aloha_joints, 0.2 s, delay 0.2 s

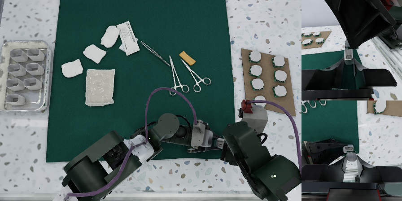R joints 32 66 41 -42 19 36, 211 -211 89, 48 -7 -87, -13 -99 1, 34. L joints -52 138 63 66 48 6, 226 -181 32, -17 -98 -7, -99 17 1, 27. Camera 160 8 843, 24 2 -97, 0 -100 -2
[-0.901, 2.416, 1.108, 1.151, 0.837, 0.102, 0.32, 0.566, 1.152, 0.715, -0.741, 0.329, 0.620, 0.39]

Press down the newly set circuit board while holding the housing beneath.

[-0.901, 2.416, 1.108, 1.151, 0.837, 0.102, 0.17, 0.559, 1.252, 0.679, -0.590, 0.309, 0.588, 0.26]
